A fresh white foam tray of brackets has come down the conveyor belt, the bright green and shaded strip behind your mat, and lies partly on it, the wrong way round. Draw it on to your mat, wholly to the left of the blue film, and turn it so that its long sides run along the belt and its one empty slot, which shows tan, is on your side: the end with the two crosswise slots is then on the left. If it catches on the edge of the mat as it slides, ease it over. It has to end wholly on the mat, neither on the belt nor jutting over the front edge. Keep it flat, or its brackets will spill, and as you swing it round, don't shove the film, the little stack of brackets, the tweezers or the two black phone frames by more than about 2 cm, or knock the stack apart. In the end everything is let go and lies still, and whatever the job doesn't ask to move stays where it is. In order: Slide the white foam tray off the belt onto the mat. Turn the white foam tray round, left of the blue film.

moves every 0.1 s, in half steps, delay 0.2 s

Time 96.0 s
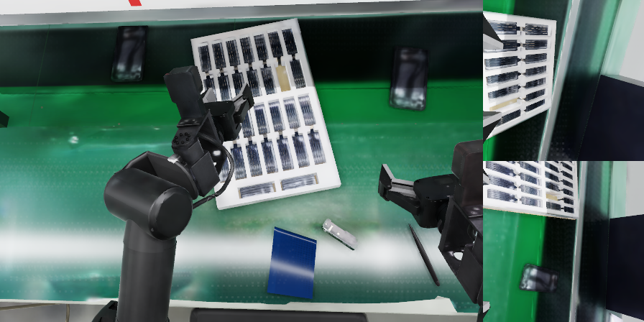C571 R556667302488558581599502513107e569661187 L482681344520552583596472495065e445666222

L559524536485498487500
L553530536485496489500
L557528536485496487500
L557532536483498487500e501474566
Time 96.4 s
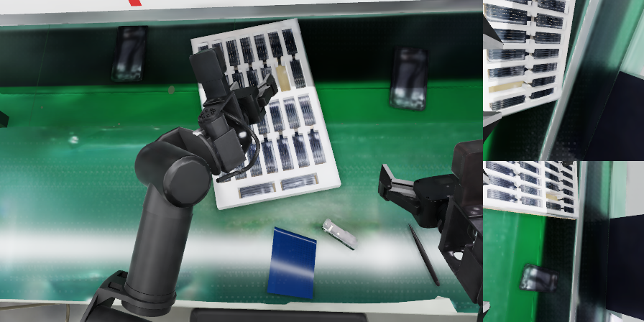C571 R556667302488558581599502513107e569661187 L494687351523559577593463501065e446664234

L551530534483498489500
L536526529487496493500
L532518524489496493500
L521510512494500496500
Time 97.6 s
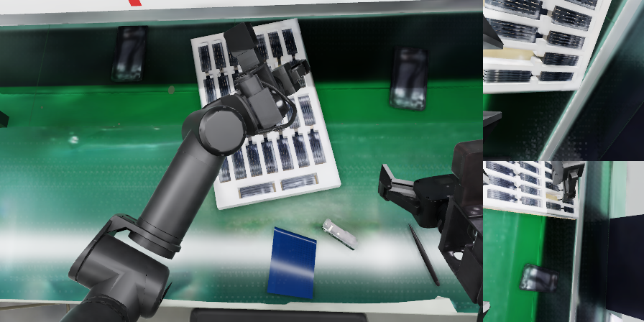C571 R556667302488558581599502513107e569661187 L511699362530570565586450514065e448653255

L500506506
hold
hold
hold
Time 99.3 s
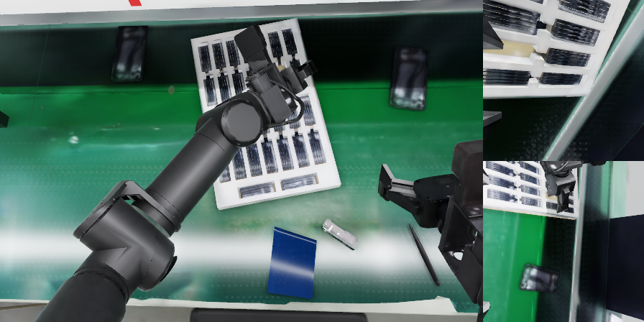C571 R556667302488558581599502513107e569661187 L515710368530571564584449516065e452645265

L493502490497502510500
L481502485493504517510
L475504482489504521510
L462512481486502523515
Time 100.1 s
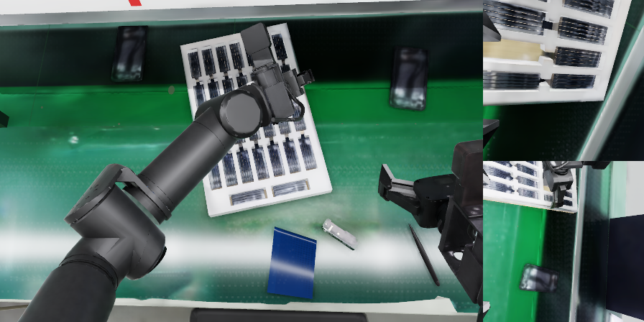C571 R556667302488558581599502513107e569661187 L510712363519582555592466519079e449642268

L450522480483500519500
L461520485489498513500
L463518487491498513500
L463520483489498513500
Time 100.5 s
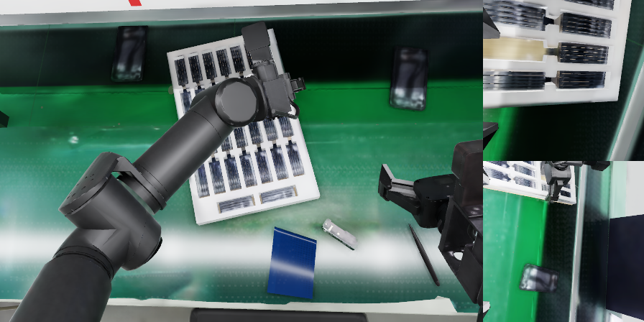C571 R556667302488558581599502513107e569661187 L503714358507589545597483519084e449638271

L465518485489498513500
L469518486491498511500e495488510
L475516488493500509500e493488509
L471514490495500510500
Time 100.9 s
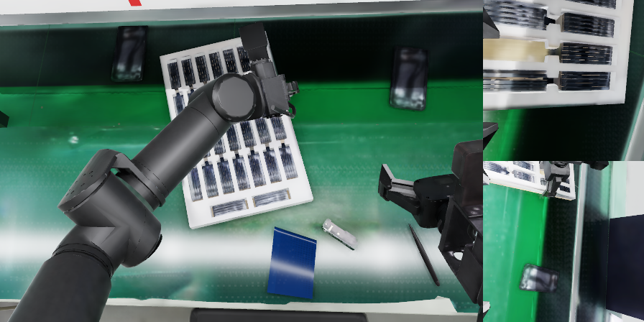C571 R556667302488558581599502513107e569661187 L499715356502592540597489521084e449637272

L469514490493498511500
L469514490491498511500
L473512492495500508500
L481510493
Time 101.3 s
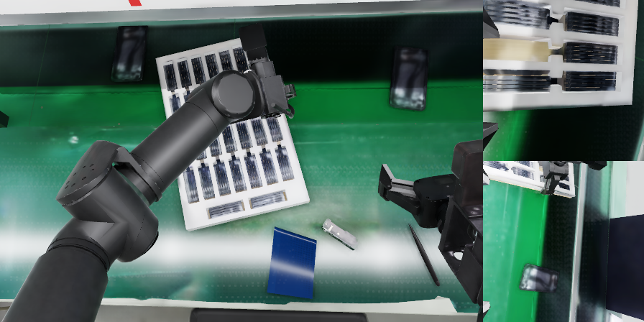C571 R556667302488558581599502513107e569661187 L497716355498593536598494521084e449635273

L484510495
L486510495
L486510495
L486510495
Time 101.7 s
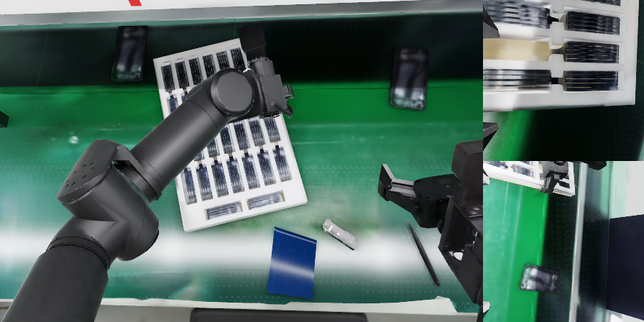C571 R556667302488558581599502513107e569661187 L496716354497594535598496520084e449635274

L486510495
L486510495
L486510495
L486510495
L486510495
L486510495
L486510495
L486510495
L486510495
L486510495
L486510495
L492510507505494508488
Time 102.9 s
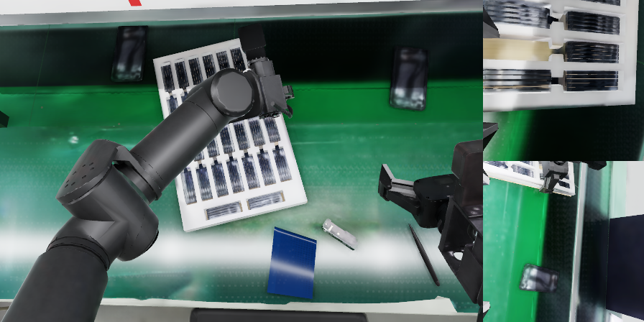C571 R556667302488558581599502513107e569661187 L496716354497594535598496520084e449635274

L499508516511492511488
L505506512509494507492
L514496503506498502485
L512492501504500500487
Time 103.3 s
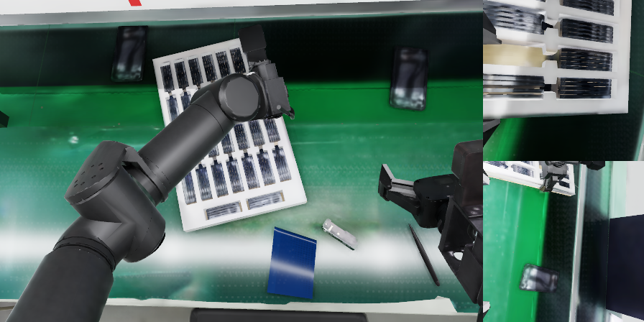C571 R556667302488558581599502513107e569661187 L494718356490592539597500524073e451635273

L512494499502502498460
L506498500500500500460
L498502500500498500460
L498500500500500500460
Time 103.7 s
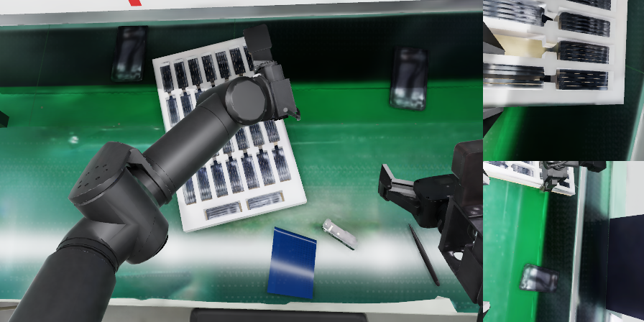C571 R556667302488558581599502513107e569661187 L496717357490591541597500525052e452635273

L498500500500500500460
L500494500
L500488500
L502478500
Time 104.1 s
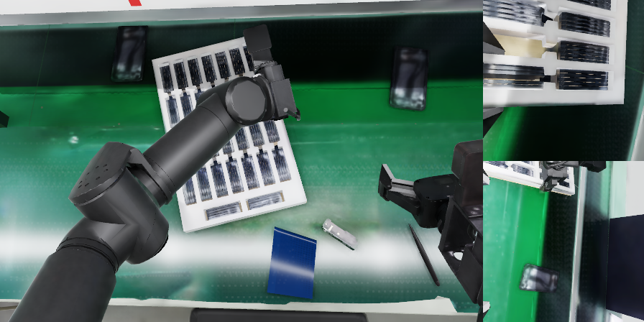C571 R556667302488558581599502513107e569661187 L496717357490591541597500525052e452635273

L506468504
L512474505e489488509
L512484505e495488508
L509486509
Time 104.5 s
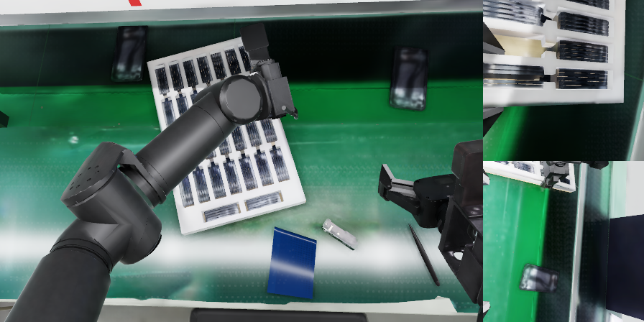C571 R556667302488558581599502513107e569661187 L494715356489591539597501526052e450636273

L511486509
L513486507
L512488505
L510490505
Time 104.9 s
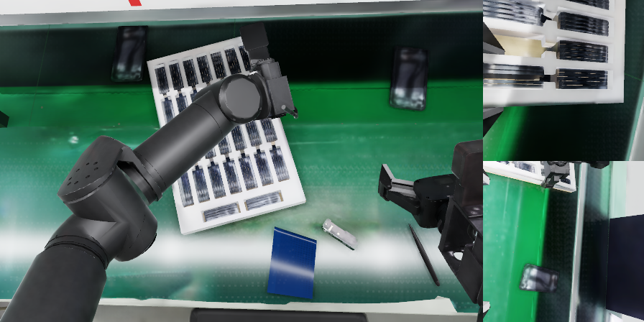C571 R556667302488558581599502513107e569661187 L494714356488591540597501525052e449635274

L506494504
L504496502
hold
hold
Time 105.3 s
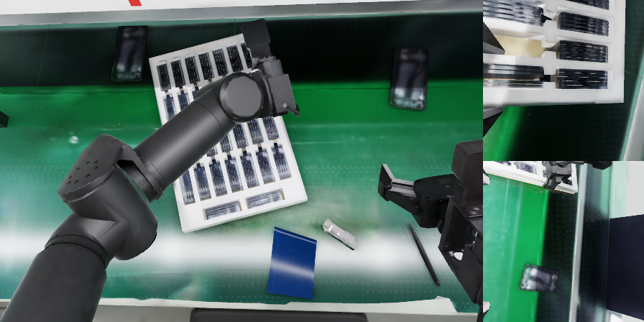C571 R556667302488558581599502513107e569661187 L495713357489591541597500525052e449634274

L496500496500506500490
L489500493500512500490
L475502484500522502490
L466504476500528502490
L459504467500532502490
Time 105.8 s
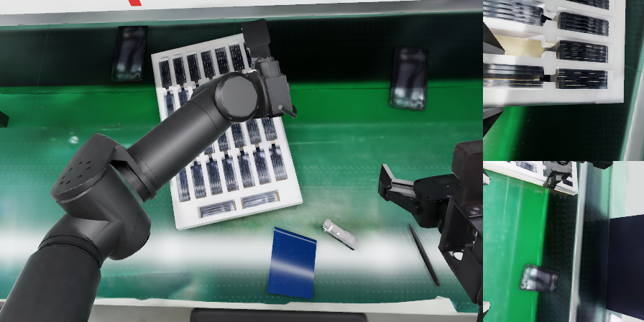C571 R556667302488558581599502513107e569661187 L495712356493591542598499518052e445635274

L457504459500536502490
L456506451500538502490
L458504447500538502490
L457504439500536500490
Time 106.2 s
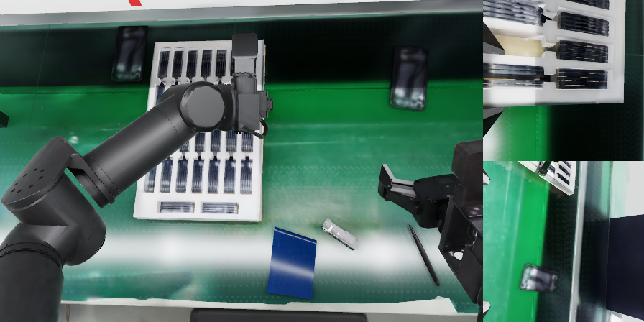C571 R556667302488558581599502513107e569661187 L488712349503591542600500494052e429635272

L457502437500536500490
L471504460498522502490
L473502460500520502490
L472498448502530500490
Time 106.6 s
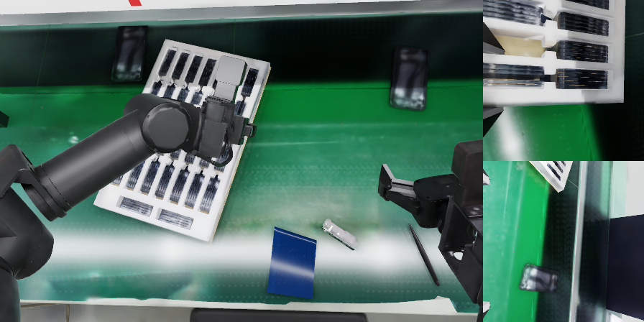C571 R556667302488558581599502513107e569661187 L481713337514591540595499469052e413633267

L465502458500522504490
L469502456500520502490
L472498446500528500490
L466502452498522502490
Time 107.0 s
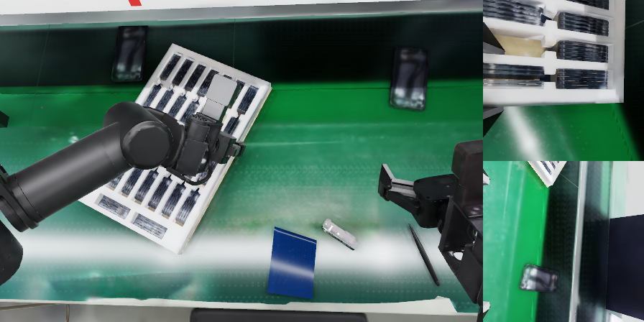C571 R556667302488558581599502513107e569661187 L476713328520591537588500453052e404630264

L469500454500522502490
L468498444502528500490
L468502450500522502490e461490467
L466502448500522502490e463490465
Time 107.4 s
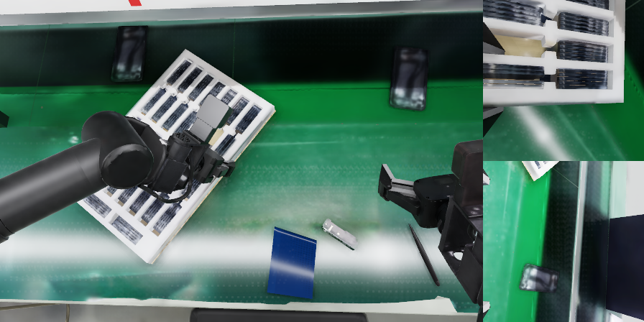C571 R556667302488558581599502513107e569661187 L471712317527590533578499437052e396627259

L472498442500526500490
L470502448500520502490
L470502446500522500490
L468500440500528500490
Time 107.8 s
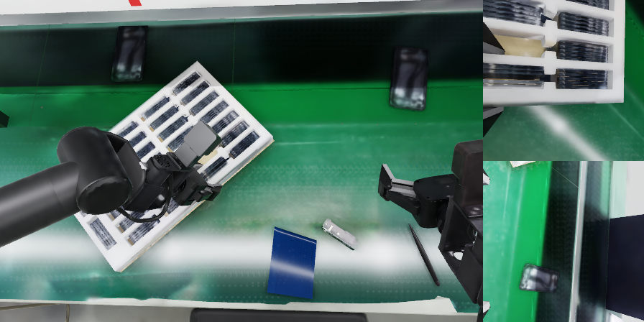C571 R556667302488558581599502513107e569661187 L465713306532591527565500424052e388623252

L468500448500522502490
L472500450500522500490
L470498444502528500490
L470500452500522500490
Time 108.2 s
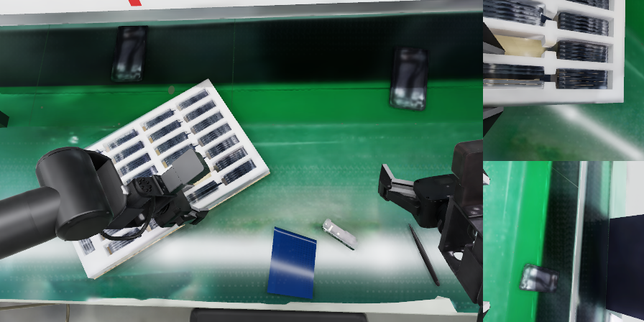C571 R556667302488558581599502513107e569661187 L460713295536591521550500414052e381619246

L472500450500522500490
L470498444502530500490
L473500454500522500490
L473502454498520500490
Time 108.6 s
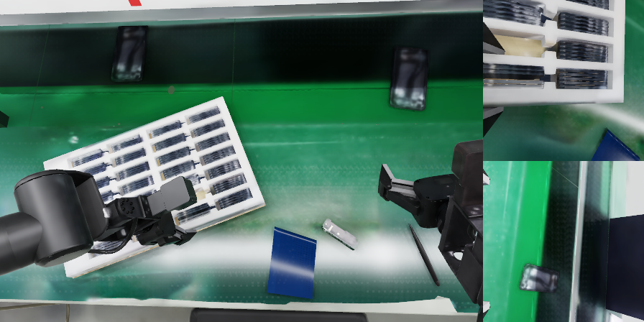C571 R556667302488558581599502513107e569661187 L455713284540591514532500405052e377614239

L472498452500526500490
L475500456500520500490
L479502465500518500490
L482502469500518500490
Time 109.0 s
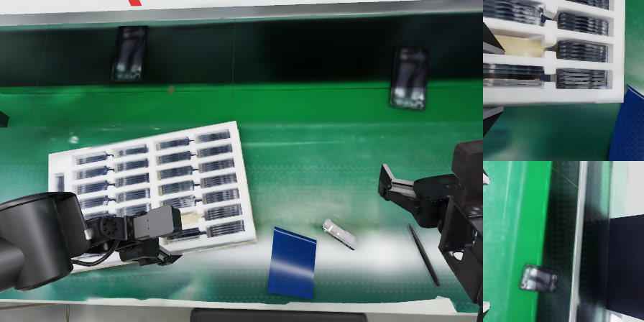C571 R556667302488558581599502513107e569661187 L449713275542591506515500401052e373610232

L484504471500514500490
L489504481500508502490
L491506485498506500490
L491506487500506500490
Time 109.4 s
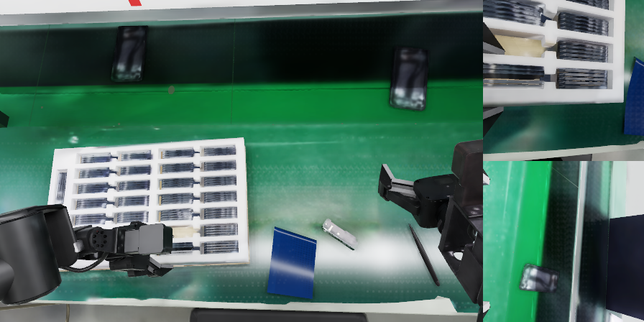C571 R556667302488558581599502513107e569661187 L446713269542591502504500400052e372608229

L489510487500506500490
L491508491
L496510496
L496514498
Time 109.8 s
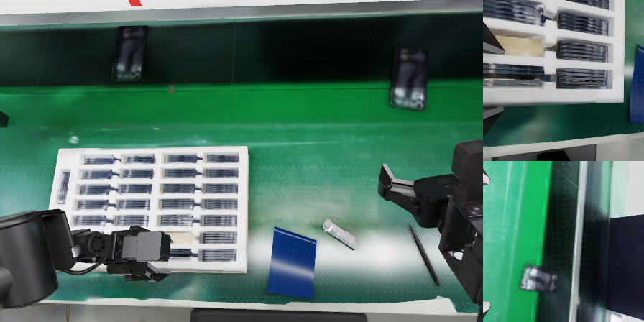C571 R556667302488558581599502513107e569661187 L446714267543590500499500400052e371608228

L498516498
L500508498
L500504498
hold
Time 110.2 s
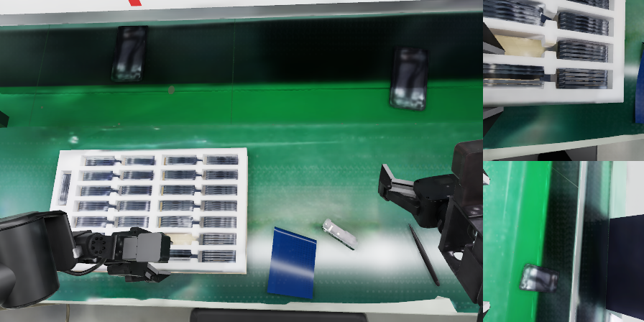C571 R556667302488558581599502513107e569661187 L445716267542591500499500400052e372608229

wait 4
L498502498500500500515
L498500498500500500515
L496482498498500500513
L494464496
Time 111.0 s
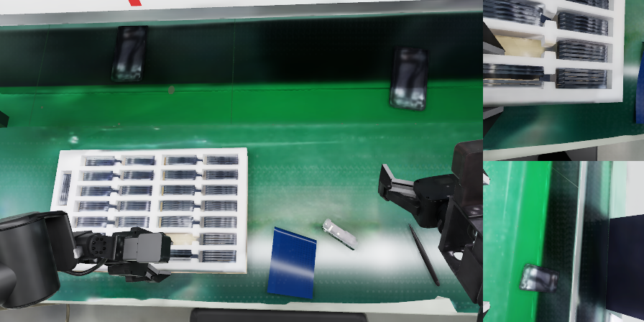C571 R556667302488558581599502513107e569661187 L445717267543590500499501400057e372608228

L486442501500500502540
L478430502500500502540
L472430504502498500529
L468438504502498500510
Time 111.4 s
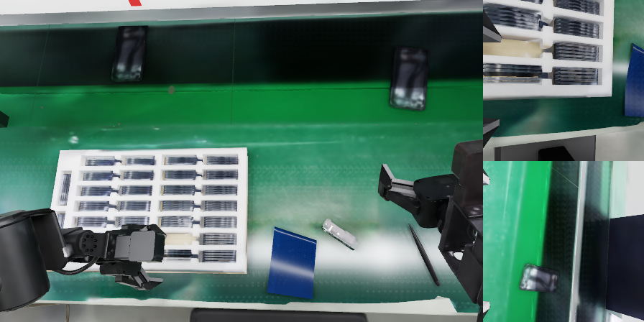C571 R556667302488558581599502513107e569661187 L444710266542591499498499400077e370605226

L480466501
L494490502
hold
hold
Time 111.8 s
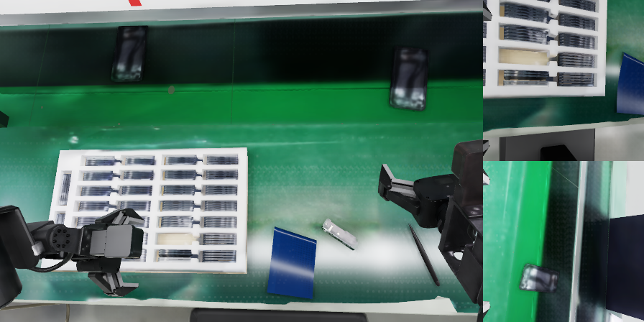C571 R556667302488558581599502513107e569661187 L439698267542591500499501400107e368598218

hold
hold
hold
hold
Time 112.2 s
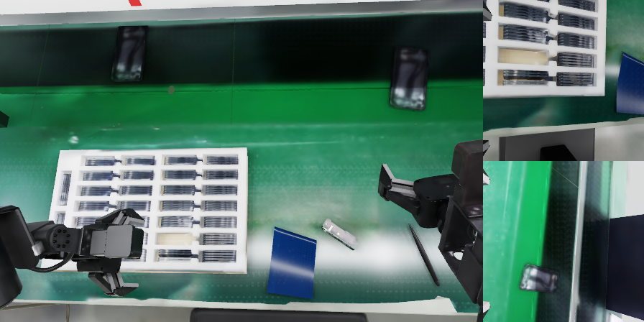C571 R556667302488558581599502513107e569661187 L439698267542591500499501400107e368598218

hold
hold
hold
hold
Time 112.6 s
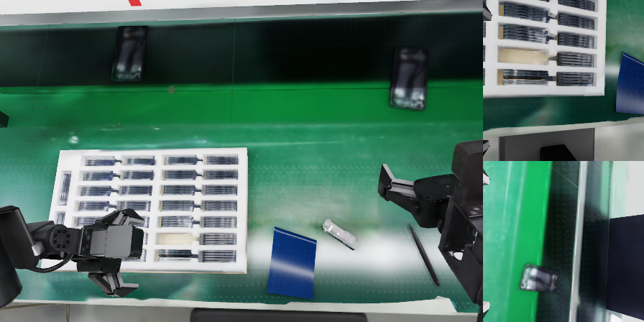C571 R556667302488558581599502513107e569661187 L439698267542591500499500400107e368597218

hold
hold
hold
hold
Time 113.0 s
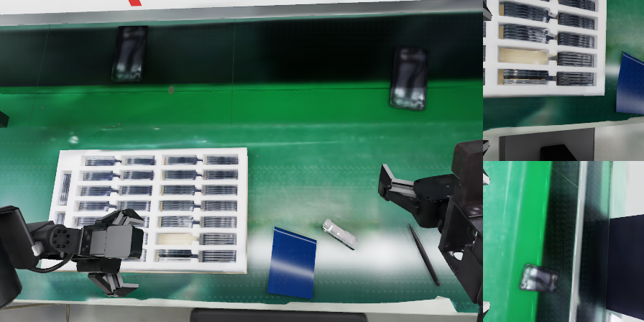C571 R556667302488558581599502513107e569661187 L439698267542591500499500400107e368597218

done
